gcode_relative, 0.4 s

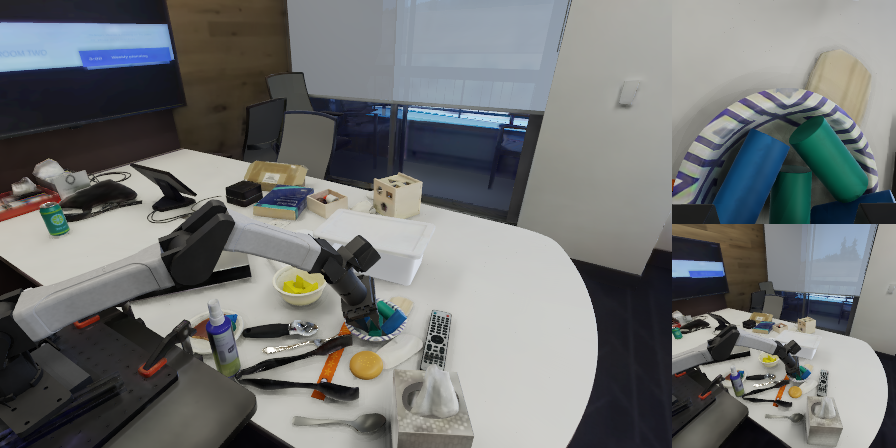R 523 -349 34, 49 -19 -85, 38 -84 40, 26. Camera -60 -617 648, 75 46 -46, 51 -86 -3

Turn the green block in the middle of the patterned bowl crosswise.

G91 G1 X2.4 Y-1.1 Z8.2 A-0.3 B-0.7 C0.2 S41.2
